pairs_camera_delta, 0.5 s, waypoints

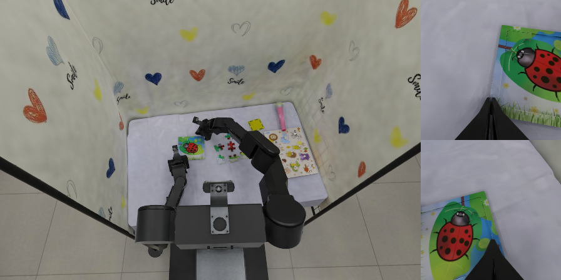R -73 -37 1410, -68 22 70, 23 -84 49, 0. L -174 99 1385, -14 -29 95, 98 -19 9, 3. Camera 1271, -2 -49 -87

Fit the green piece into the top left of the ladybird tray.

R: position x=+202 y=-5 z=+8 rotation rx=+0.2 ry=+2.5 rz=+0.5 | L: position x=+1 y=+2 z=+1 rotation rx=-0.9 ry=+0.3 rz=+0.0 grip=-1
